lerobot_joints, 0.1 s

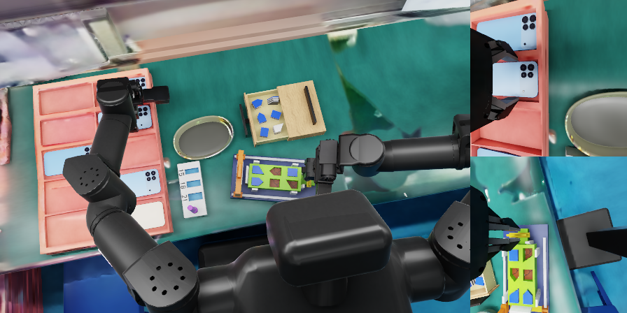R joints -64 -54 105 -125 38 4 69, 256 -143 80, 1 0 -100, 24 97 0, 17. L joints -59 36 -72 -46 -20 12 -69, 536 388 50, 0 11 -99, -100 -3 0, 80. Camera 65 122 1175, 25 -4 -97, -14 -99 0
{"right_j1.pos": -64.3, "right_j2.pos": -53.9, "right_j3.pos": 105.4, "right_j4.pos": -125.1, "right_j5.pos": 38.0, "right_j6.pos": 4.4, "right_j7.pos": 69.3, "right_grip.pos": 16, "left_j1.pos": -58.8, "left_j2.pos": 36.0, "left_j3.pos": -71.9, "left_j4.pos": -46.1, "left_j5.pos": -20.2, "left_j6.pos": 12.4, "left_j7.pos": -68.7, "left_grip.pos": 75}

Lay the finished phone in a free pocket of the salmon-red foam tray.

{"right_j1.pos": -63.7, "right_j2.pos": -52.3, "right_j3.pos": 106.5, "right_j4.pos": -122.1, "right_j5.pos": 38.8, "right_j6.pos": 2.4, "right_j7.pos": 67.5, "right_grip.pos": 11, "left_j1.pos": -59.1, "left_j2.pos": 40.4, "left_j3.pos": -71.1, "left_j4.pos": -54.9, "left_j5.pos": -19.8, "left_j6.pos": 15.5, "left_j7.pos": -72.6, "left_grip.pos": 70}
